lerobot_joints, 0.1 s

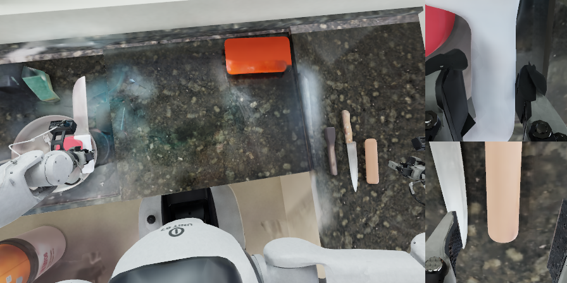R joints 99 -29 -162 -59 26 -52 20, 161 -785 147, 32 -4 -95, -11 -99 0, 62. L joints -53 -41 77 -120 -48 24 -22, 353 299 80, 19 -6 -98, -4 -100 6, 29. Camera 292 -49 972, 5 -10 -99, -14 -99 9
{"right_j1.pos": 98.9, "right_j2.pos": -29.0, "right_j3.pos": -161.6, "right_j4.pos": -59.2, "right_j5.pos": 25.8, "right_j6.pos": -52.0, "right_j7.pos": 19.5, "right_grip.pos": 51, "left_j1.pos": -53.0, "left_j2.pos": -41.1, "left_j3.pos": 77.0, "left_j4.pos": -119.8, "left_j5.pos": -47.8, "left_j6.pos": 23.8, "left_j7.pos": -21.6, "left_grip.pos": 24}

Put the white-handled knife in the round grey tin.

{"right_j1.pos": 98.9, "right_j2.pos": -29.0, "right_j3.pos": -161.6, "right_j4.pos": -59.2, "right_j5.pos": 25.8, "right_j6.pos": -52.0, "right_j7.pos": 19.5, "right_grip.pos": 51, "left_j1.pos": -59.7, "left_j2.pos": -32.0, "left_j3.pos": 85.3, "left_j4.pos": -115.0, "left_j5.pos": -37.9, "left_j6.pos": 19.8, "left_j7.pos": -28.0, "left_grip.pos": 0}
